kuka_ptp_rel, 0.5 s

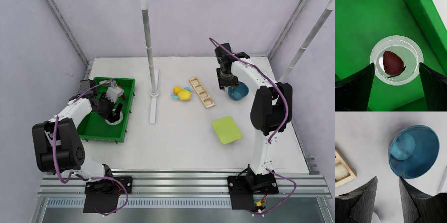R joints 13 119 102 -54 19 6, 444 -254 104, 37 -25 -89, 2 -96 28, 34. L joints 9 89 54 -31 21 43, 327 322 60, 43 -30 -85, -61 -80 -3, 69. Camera -118 20 847, 50 3 -87, 0 -100 -4

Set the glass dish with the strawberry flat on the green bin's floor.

L: PTP_REL {A1 0.02, A2 0.76, A3 -0.49, A4 1.03, A5 0.08, A6 0.20}
L: GRIP(28.7)
